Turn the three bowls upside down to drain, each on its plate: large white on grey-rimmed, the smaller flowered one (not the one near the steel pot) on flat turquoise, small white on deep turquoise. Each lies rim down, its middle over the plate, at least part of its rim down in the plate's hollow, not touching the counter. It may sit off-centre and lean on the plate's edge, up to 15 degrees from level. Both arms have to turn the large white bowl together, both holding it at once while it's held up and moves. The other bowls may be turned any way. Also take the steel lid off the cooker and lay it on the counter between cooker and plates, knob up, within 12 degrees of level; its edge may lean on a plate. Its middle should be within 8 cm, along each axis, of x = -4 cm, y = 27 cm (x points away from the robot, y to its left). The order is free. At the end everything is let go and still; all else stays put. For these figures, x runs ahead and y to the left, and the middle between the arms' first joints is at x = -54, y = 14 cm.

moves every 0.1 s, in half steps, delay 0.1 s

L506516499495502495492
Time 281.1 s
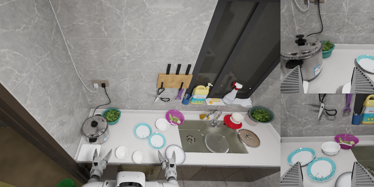C546 R561790365503538592600503496119e537735206 L430789369501538592600500499119e425732206

L512532498488502488492
L518556497480504479477
L524570496475506474482
L530586495470508468469
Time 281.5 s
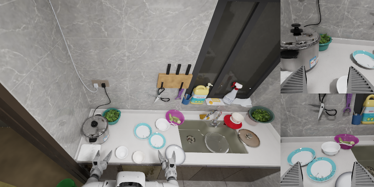C546 R561790365503538592600503496119e537735206 L433797368507547588599489498095e425738209

L534594496468508465479
L535600504468508465466
L536602512470508466479e472598588
L535592529480506477488e471578582
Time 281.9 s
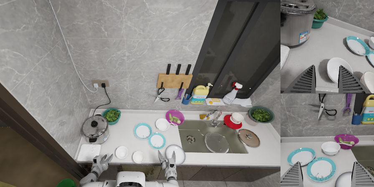C546 R561790365503538592600503496119e537735206 L439817366525562574593464498049e423753219

L527586542488504488500
L521562539495502493500
L509542529
L503516518
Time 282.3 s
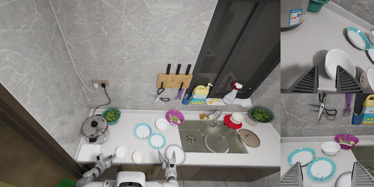C546 R561790365503538592600503496119e537735206 L445833372533565568590456499043e420764232

L498504511
L497500505
L496500503
hold
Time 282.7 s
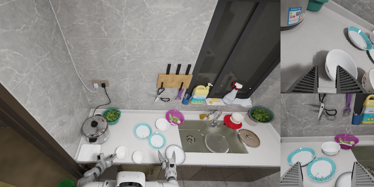C546 R561790365503538592600503496119e537735206 L445834373533565568590456499043e419766233

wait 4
L509512515
L515526528
L517532540500500502500
L517534544
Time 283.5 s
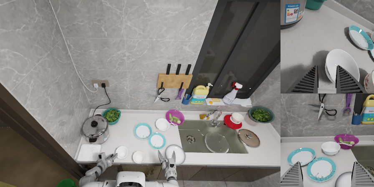C546 R561790365503538592600503496119e537735206 L447838376533566568590456499043e420768236

L517530544500498502487
L513526540502498500487
L512520533502500500489
Re512500498 L508516525
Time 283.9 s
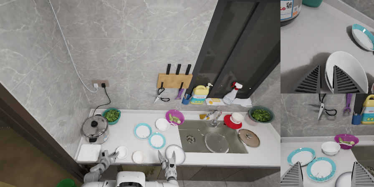C546 R561790365503538592600503496119e537735206 L451845383532566568590457499028e420772243

Re512500498 L505506515500500500472
L501500508500500500475
L502500502500500500492
L502500500500500500492
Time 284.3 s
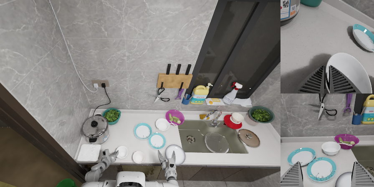C546 R560790365502538592600503496119e538735206 L451846386532566568590457499008e420773246

L502500500500500500492
R494502511500500510500 L500472500
R485504521497498521500 L500444500
R472504539495496533495 L518412509498498488492
R464500553497494543495 L532396521494494479492
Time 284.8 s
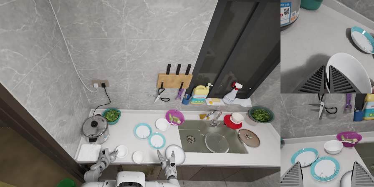C546 R559791367498540592599514497117e538741209 L451839386532566568590456500008e422774247

R458498566498494551493 L555416539490490463492
R457500570497494555495e512624609 L574442555488488451492e538534585
R455500572495494558492e516614623 L577460560485486448492
R457502572495492554495 L571464561483484446492
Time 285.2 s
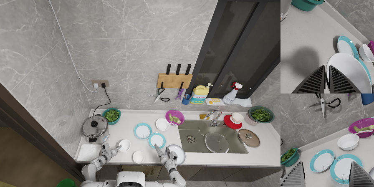C546 R550792378479539590587549499107e538762227 L461825393543561566576436510008e432780258

R455502572495492556493 L577462562480484442492e537518579
R455500572495494558495 L580460564482484442492e542512572
R453500573497494557493e516542599 L570462565485484446492
R453500571497494557500e529530578 L569462561485484446492
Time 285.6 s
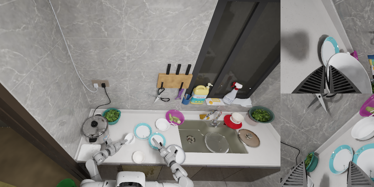C546 R541793391461530587560580500097e538777251 L476819403558551564545415527008e437783271

R461510567495494554493 L571460561485484446492e518502534
R457504570495492556495 L571460559483484446492e508500525
R451502569495490558492e524516573 L560468555481484448492
R453502569495492558495e532512560 L564466556483484448492
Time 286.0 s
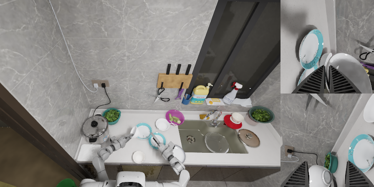C546 R533793404448514584523597499088e541782267 L491812415567535566508409540008e442783278

R467510560494494548494 L563464550486486454492e517498519
R468504554495494541500 L554464546489488459492e502500512
R472496539499496531500 L525488530489490473492
R476494524499496520500e517502519 L520492521493494481492
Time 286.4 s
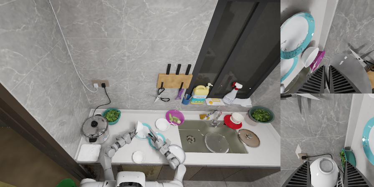C546 R527795415443499582491599495080e545783277 L502806424569521569478415548008e446783282

R484494511500496510500e521502503 L512486512498496488492e488502502
R499502506 L505488507e484502499
R496498503 L492502501
R494494501 L496496501
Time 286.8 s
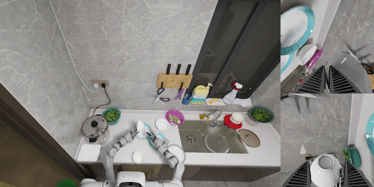C546 R525795417442496581484599494080e547783279 L505805426569518570471418550008e446783282

R494494501 L496494501
R494494501 L496494503
R496496503 L498496502
R498496502
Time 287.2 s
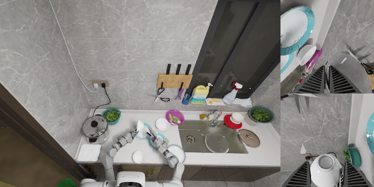C546 R525794417442495581484599494080e547783279 L504805426569518570471418549008e446783282

hold
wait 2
R487498516
R473496533
R465498544
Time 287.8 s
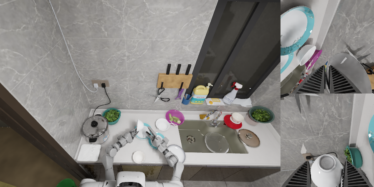C546 R523793419441495581484599495080e546783281 L504804426569518571471418549008e446783282

R463496547498502502500
R469498532
R477500518
R481502507
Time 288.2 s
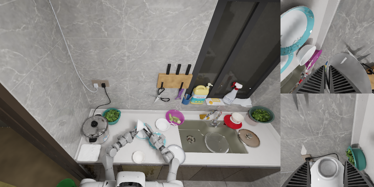C546 R516792426442494581483598495080e542783285 L504804426569518571471418549008e446783282

R481502505
R488502502500500498460
R496502501500500498460e505502493
R500502500500500500460e507502493
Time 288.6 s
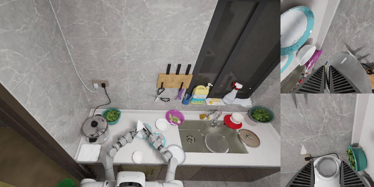C546 R513792427442495581483598494057e541782285 L504804426568518571470418549008e446783282

R499502496500500500460 L504504497
R499502496500500500460 L504504497
R499502496498500500460 L504504497
L502502498
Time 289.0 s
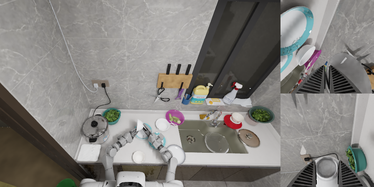C546 R514792427442495582484599494052e542783285 L504804426568518571470418549008e446783282

L502502498
hold
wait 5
L502502498500502502535
L502502498500502502535
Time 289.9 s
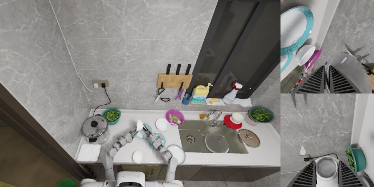C546 R514792427442496582484598494052e541783285 L504804426568518571470418549012e446783282

L502500498500500500528
L504500497500500500506
hold
hold
